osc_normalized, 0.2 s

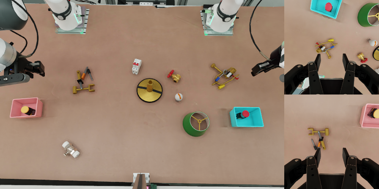R 549 -461 326, -9 6 -99, 14 -99 -7, 49. L 529 504 339, -5 -2 -100, 31 -95 0, 56. Camera 889 6 1027, -34 -1 -94, -1 100 0

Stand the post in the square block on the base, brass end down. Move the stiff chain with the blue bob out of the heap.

[-0.071, 0.050, -0.332, 0.166, 0.066, 0.131, 0.45, -0.089, 0.017, -0.162, -0.068, 0.005, 0.333, 0.21]
